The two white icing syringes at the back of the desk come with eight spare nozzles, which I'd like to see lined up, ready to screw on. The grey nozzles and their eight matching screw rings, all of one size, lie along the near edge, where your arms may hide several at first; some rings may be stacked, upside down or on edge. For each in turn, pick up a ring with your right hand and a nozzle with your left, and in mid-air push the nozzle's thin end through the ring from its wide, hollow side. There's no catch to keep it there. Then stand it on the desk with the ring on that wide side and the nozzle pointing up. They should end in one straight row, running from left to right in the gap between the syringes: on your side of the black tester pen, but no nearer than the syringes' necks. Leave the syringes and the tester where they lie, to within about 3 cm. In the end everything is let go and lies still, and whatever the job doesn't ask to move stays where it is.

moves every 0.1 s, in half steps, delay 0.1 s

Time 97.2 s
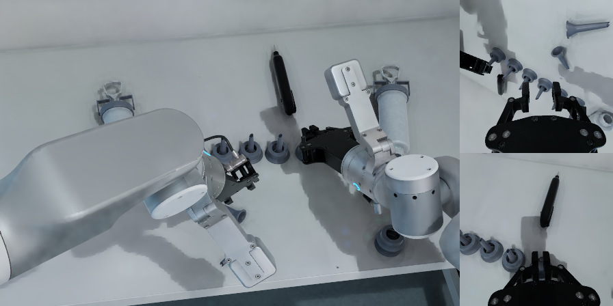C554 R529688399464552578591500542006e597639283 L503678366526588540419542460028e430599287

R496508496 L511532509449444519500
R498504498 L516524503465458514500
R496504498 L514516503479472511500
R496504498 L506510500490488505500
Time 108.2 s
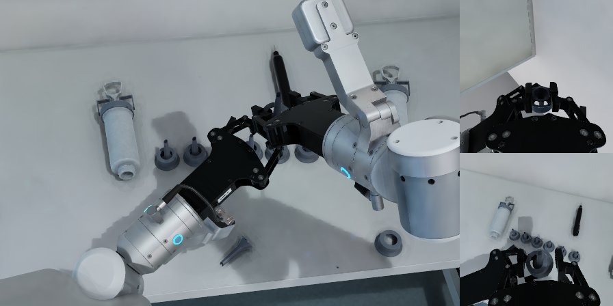C554 R513637368460553575588500547040e604630285 L515644369572475565432494573021e420614281

hold
hold
R498494500
R498488502
R500482504
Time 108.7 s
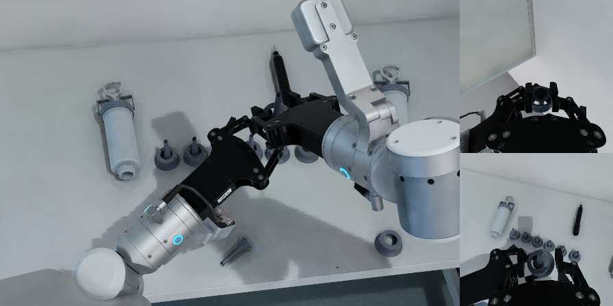C554 R512636368460553575588500547040e604630285 L515644369572475565432494573021e420614281

R500478506
R500486504
R502492504
R502496502
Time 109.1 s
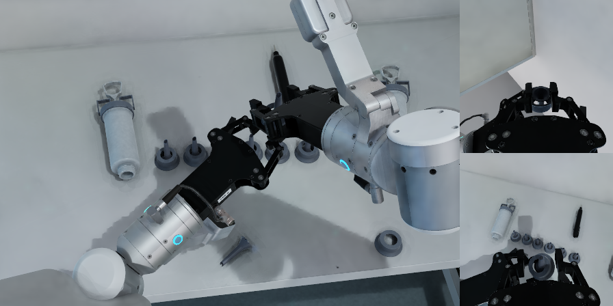C554 R512634368460553575588500547040e604629286 L515644369572475565432494573021e420614281

R502496502
R502496502
R502496502
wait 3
R500500502498500500461
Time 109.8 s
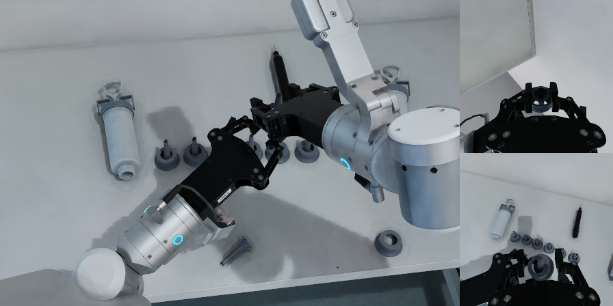C554 R512634368460553575588500547040e603629286 L515644369572475565432494573021e420614281

R500500502498500500461
R500498500500500500473
R500500500500500500493
R500500500500500500496
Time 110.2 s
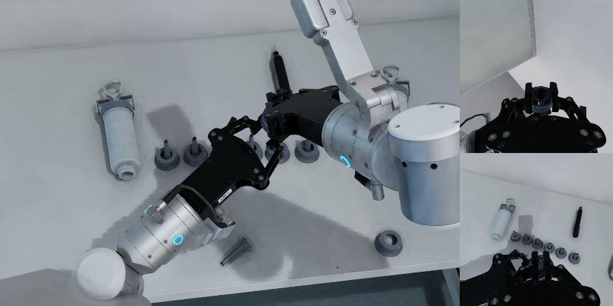C554 R512634369460553575588500547006e603629286 L515644368572475565432494573021e420614281

R500500500500500500496
R500500500500500500496
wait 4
L500502500500500500514
L500502500500500500508
L500502500500500500506
hold
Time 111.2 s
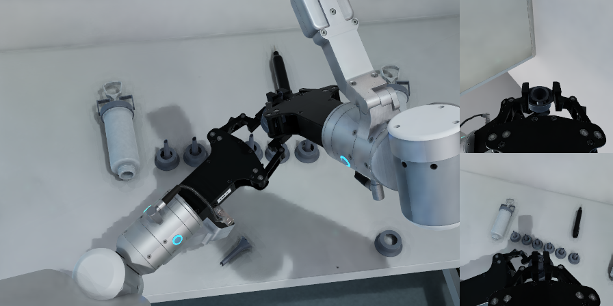C554 R512634369460553575588500547006e603629286 L515644369572476565432494573029e420614281

hold
hold
L502502498
R500498500 L502506498
R502496500 L500518498
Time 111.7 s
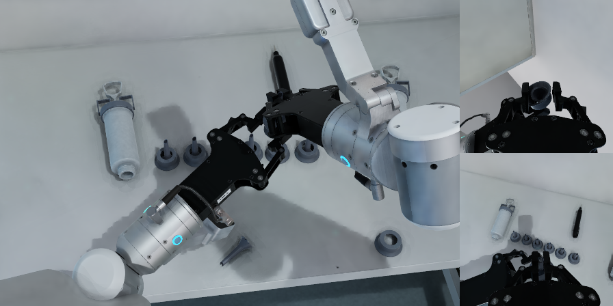C554 R512634369460553575588500547006e603629286 L515644369572475565432494573029e420615281

R504494502 L496528496
R515516517 L485536483496500504500e483524483
R526538530500502500496 L474538470494500506500e466516472
R545576547 L464542472479494521500
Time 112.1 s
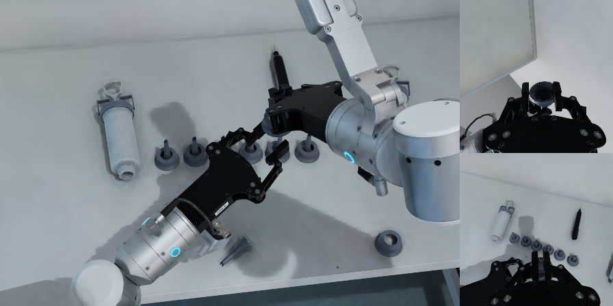C554 R515635372460552575588500547006e605629285 L512651365572478565432494573029e418615279

R553598555498504500496 L470550474465490540500
R562610562498506498496 L481540481454490555500
R558610560 L491542489444488565500
R558610560496504500496 L499536492442494566500
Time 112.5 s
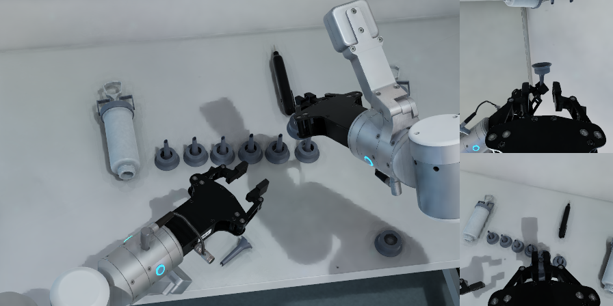C554 R523651382461552576589500545006e608631282 L508665362567523571429494570029e412605276

R562612562496506500496 L505534490442498566500
R558608558498506498496 L508536493438502566500
R553606553 L512534495438504564500e628448564
R538594538 L512534499440506558500e654476562
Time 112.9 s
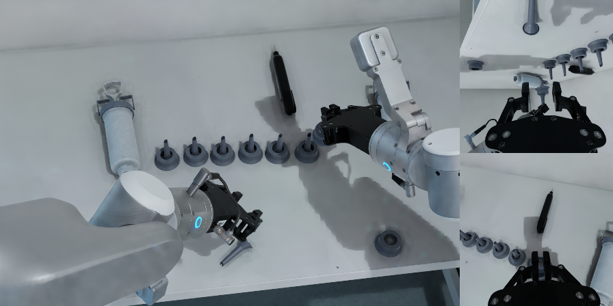C554 R535672395463552577590500543006e608633281 L506677358539580546430493571029e425589283

R528584526 L514540497439506552500
R511562509 L510532501455504539500
R504550500 L510524503470502526500
R498532498e486518495 L502514502485502513500
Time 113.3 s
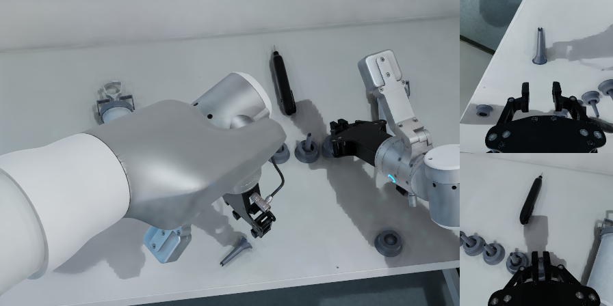C554 R540685399464553577591500542006e604636282 L507684357510599509435500576029e454588292

R498522498e490516495 L504504504
R498512498
R500506498
R498504498
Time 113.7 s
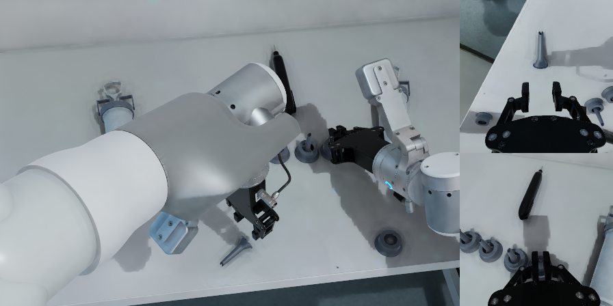C554 R539689399464553577591500542006e603638281 L507685357507600505435500576029e461591292

R498504498
R498504498
R498504498
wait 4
R500500500500502500539 L500500500500500500505
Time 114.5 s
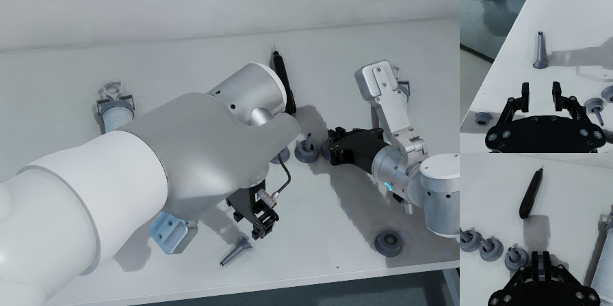C554 R539689399464553577591500542006e603638281 L507685357507600505435500576029e461591292

R502498500500502500539 L500500500500500500505
R505490486500500502530
R510480475500500502511
R525478447
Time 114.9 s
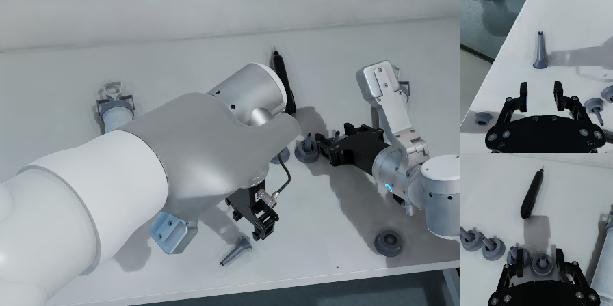C554 R540687397464553577591501542043e607638278 L507685357507600505435500576033e461591292

R533476424500498500500
R542488400
R545494389500498498500
R546500379498496500500
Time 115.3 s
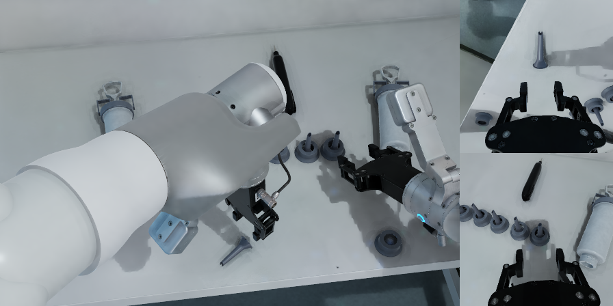C554 R548684379464553577590500543043e621636267 L507685357507600505435500576033e461591292

R546498379
R547500385500498500500e566468410
R541500388e557460415
R531502418500498498500
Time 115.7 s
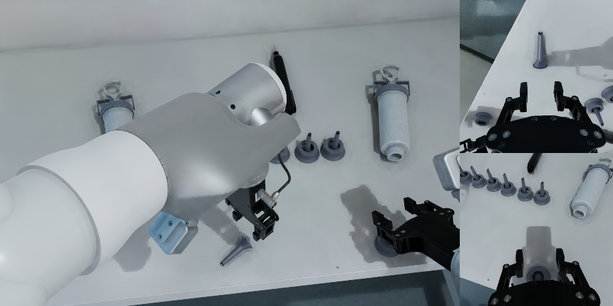C554 R556683359462553576590501544043e633631252 L507685357507600505435500576033e461591292

R521502445
R510500475
R505500490
hold
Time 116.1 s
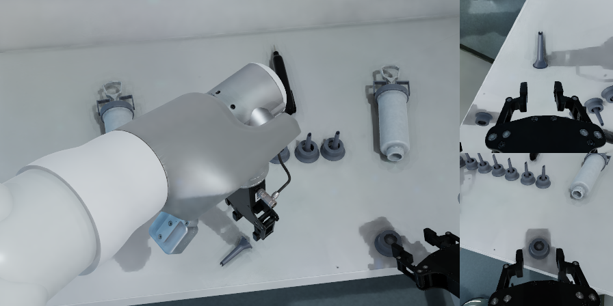C554 R560684349462553576589500545043e638626245 L507685357507600505435500576033e461591292

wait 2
R498508508 L498512500
R493516516 L498522500
R486532527 L496540498
R484542537 L496552498
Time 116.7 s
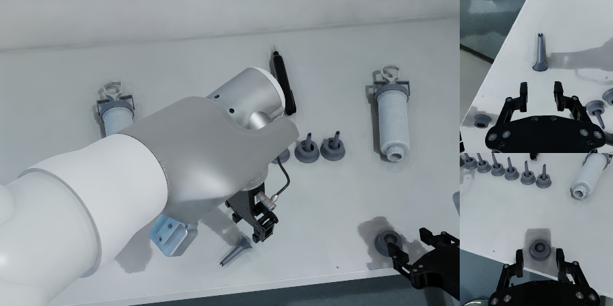C554 R559686351462553576589500545043e637628246 L507687357507600506435500576033e461592293

R484544533 L498552498
R488538527 L498546498
R495524518 L500532498e498528502
R497514510 L500520498e496522502
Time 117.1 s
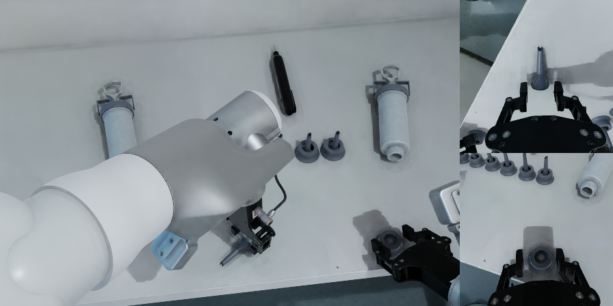C554 R556694356462553576589500545043e633634250 L506696357506600506435500576033e462598293

R500506506 L502510498
R500502502 L498504500
hold
hold
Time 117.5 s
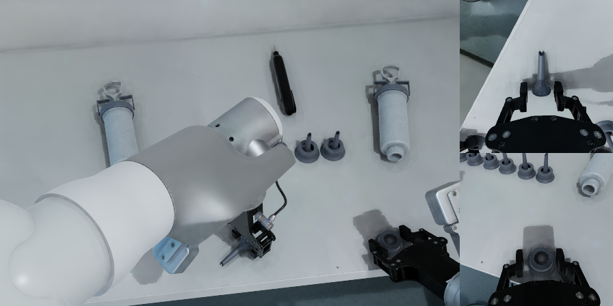C554 R555695357462553576589500545043e632635251 L507698357506600506435500576033e462600293

R502498502500500500477 L498502500500498500467
R502498502500500500477 L500502500500498500467
R502498502500500500484 L502500498500500500478
R502500502500500500491 L502500498500500500481
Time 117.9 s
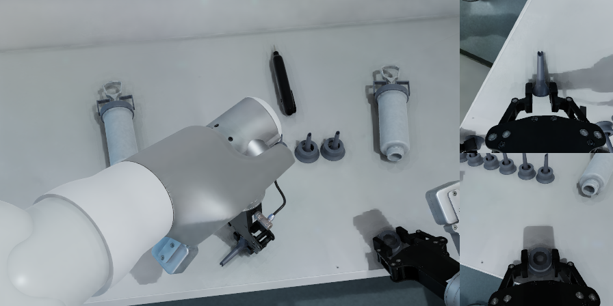C554 R555695357462553576589500545031e632635251 L506698357506600506435500576020e462600293

R502500502500500500491 L500500498500500500481
R500500500500500500490 L500500498500500500481
hold
hold
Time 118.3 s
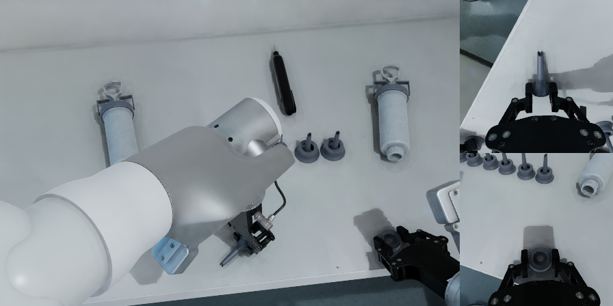C554 R556695357462553576589500545031e632635251 L506698357506600506435500576020e462600293

R498492500 L500492500
R498484500 L500486500
R492468501 L502472504506484492490
R486456505 L503464508511468487490
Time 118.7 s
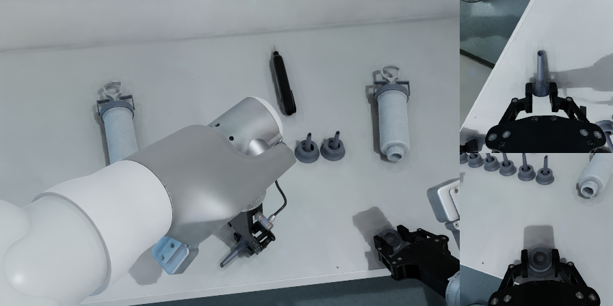C554 R555694357462553575589500545031e632635251 L507697357507600507433500575020e460600293

R473450508 L501466510514446475490
R467452510 L505474512516428467490
R459452509 L503480508513416457490e395512479
R457452511 L500482506511414451490e397520474
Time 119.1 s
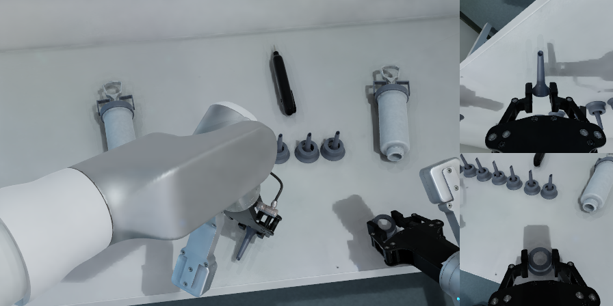C554 R551685359462554575589500545031e631634254 L509690359520595522410509543020e445600291

R457452511 L496484506507422448490
R457452511 L502488502502428444490
R457452511 L500488504498430438490
R455452511 L502488506496434436490
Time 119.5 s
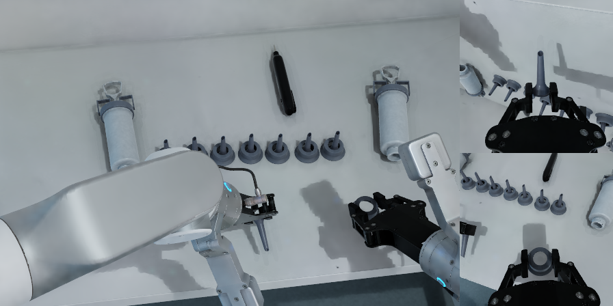C554 R544677361462554575589500545031e628636258 L510686362537582543411545491020e427607285

R457452509502496502490 L502490506490440431490
R457452509 L504490504489444427490
R459452511 L500490506485448425490
R457452511 L502492504481452423490
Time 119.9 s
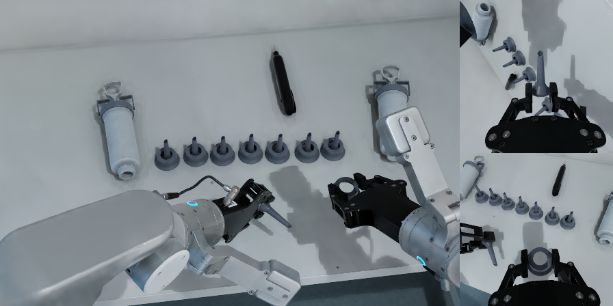C554 R536668363461553575589500546031e624637264 L512682364553562558456579457020e417620277

R459454511e464514530 L501490508477458420490
R461454512e462514530 L502492506475464418490
R459456511 L499492510473470416490e505582448
R461454512 L499496508471476416490e517580451
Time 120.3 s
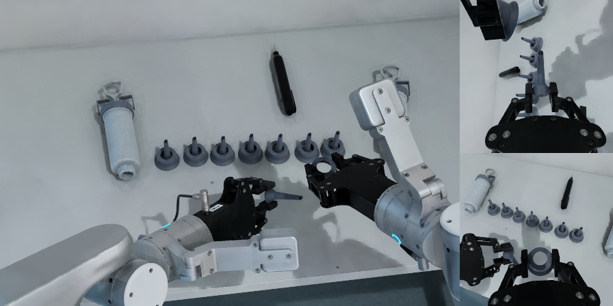C554 R528660365461553575589500546031e617639270 L514678365565536567519577440020e415635267

R459462511 L501496508469482414490
R457470511 L503494508467488414490
R453486507 L503492510469494418490
R452498505 L505492508469502422490
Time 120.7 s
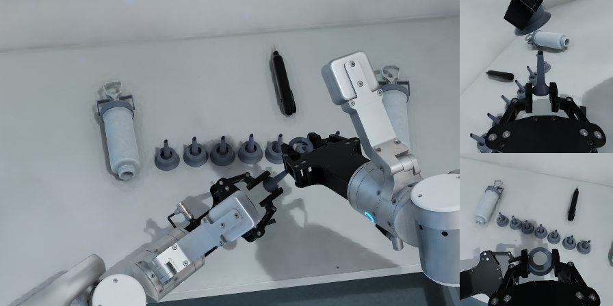C554 R520653367461553575589501546031e610639275 L515674367572508569563536431020e420648260

R462506504 L504498506477504444490
R474506502 L502500506486502465490
R488504503 L504500502493502484490
R494500502
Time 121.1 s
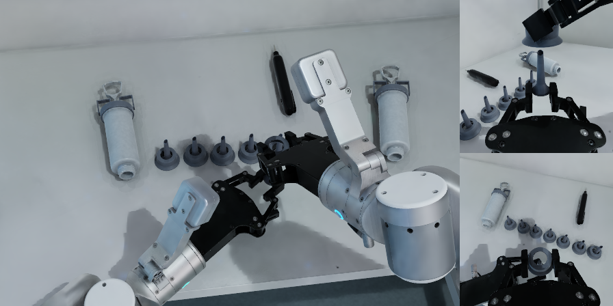C554 R513654367460553575589500546031e605641278 L515673368573491568568501427020e427654259

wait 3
R500502500
R502506502 L500500500
R502516502 L500488500
R504526502 L500478500
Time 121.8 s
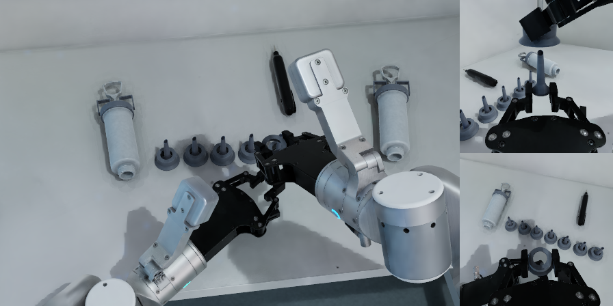C554 R513654368460552575589500546031e604641278 L516673368573491568568500427020e427654259

R502530498 L496470502
R502526498 L496468504
R502520498 L496474504
R504514498 L496482504
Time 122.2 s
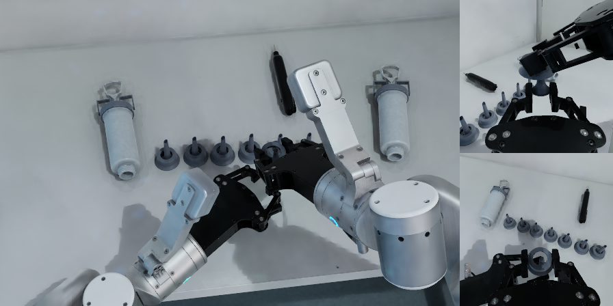C554 R513658368460552575589500546031e605641277 L516668368573491567568500426020e426654259

R502508498 L496490504
R502506498 L498494504
R500504498 L498496504
R500504498 L498496504
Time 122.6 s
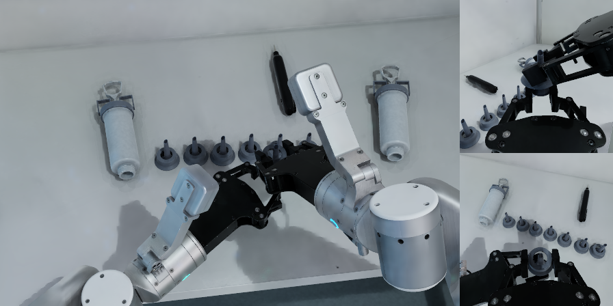C554 R513659368460552575589500546031e605642277 L516667368573491567568500426020e425653259

R500504498 L498496502
L498496502
hold
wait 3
R500500500500500500514
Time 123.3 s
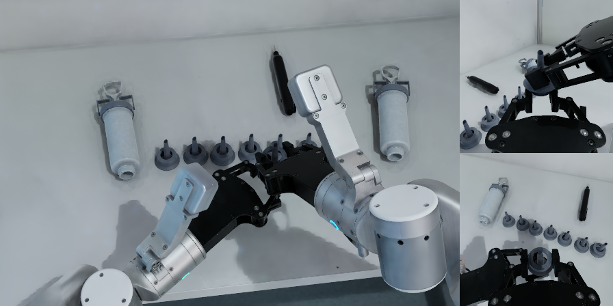C554 R513659368460553575589501546031e605642277 L516666368573491568568500427020e425653259

R500500500500500500510
R500500500500500500506
hold
hold
